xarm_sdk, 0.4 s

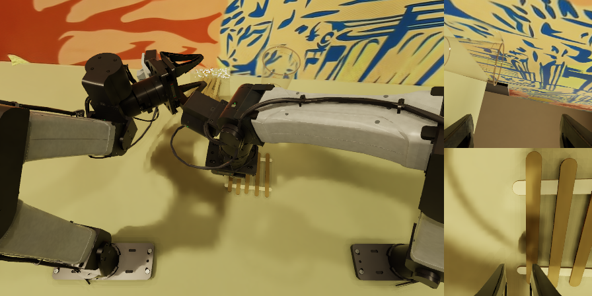R 189 54 37, -1 9 -100, -13 -99 -8, 19. L 361 118 172, 55 -83 -7, 20 5 98, 64. Camera -13 70 587, 43 0 -90, 0 -100 1
right.set_servo_cartesian([189.1, 54.1, 36.8, -175.2, 1.3, -7.3])
right.set_gripper_position(169)
left.set_servo_cartesian([360.6, 118.4, 172.5, 94.2, 11.1, 34.4])
left.set_gripper_position(553)

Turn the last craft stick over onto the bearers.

right.set_servo_cartesian([193.7, 48.7, 23.8, -178.7, -0.2, -6.0])
right.set_gripper_position(158)
left.set_servo_cartesian([355.4, 113.6, 178.9, 93.4, 11.5, 31.5])
left.set_gripper_position(554)
